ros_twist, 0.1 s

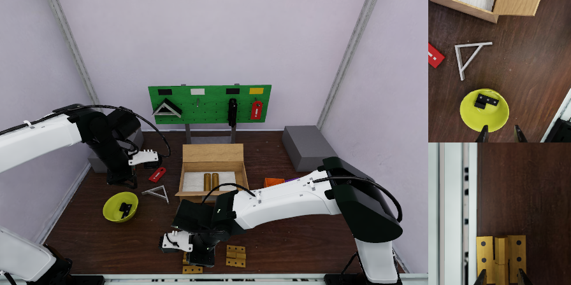R 76 62 45, -1 36 -93, 100 1 -1, 29. L 228 243 188, 8 -16 -98, -95 -32 -2, 24. Camera -162 2 664, 77 0 -63, 0 -100 0

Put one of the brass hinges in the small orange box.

right_twist: {linear: {x: 0.000, y: 0.001, z: -0.028}, angular: {x: 0.00, y: 0.00, z: 0.00}}
right_gripper: {position: 0.029}
left_twist: {linear: {x: 0.000, y: 0.000, z: 0.000}, angular: {x: 0.00, y: 0.00, z: 0.00}}
left_gripper: {position: 0.024}
